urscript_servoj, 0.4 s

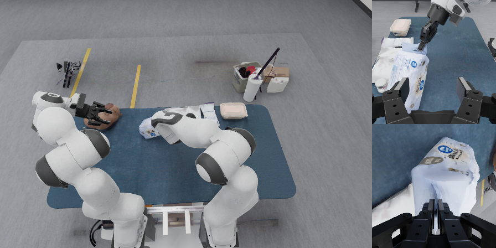R joints 28 5 10 -137 77 178 116, 506 52 208, 46 41 -79, 20 81 55, 4. L joints -4 4 43 -115 -48 76 89, 449 353 369, 4 -87 -50, -100 -4 0, 59. Camera -199 -46 1258, 56 -1 -83, -1 -100 1
servoj([0.4901, 0.0884, 0.1743, -2.3881, 1.3523, 3.1091, 2.0231]) # right
rq_move(244) # right
servoj([-0.0703, 0.0616, 0.7459, -2.0071, -0.8348, 1.3314, 1.5452]) # left
rq_move(78) # left

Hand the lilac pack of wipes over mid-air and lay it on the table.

servoj([0.7770, 0.0691, -0.1468, -2.3984, 0.3927, 3.0302, 2.9021]) # right
rq_move(255) # right
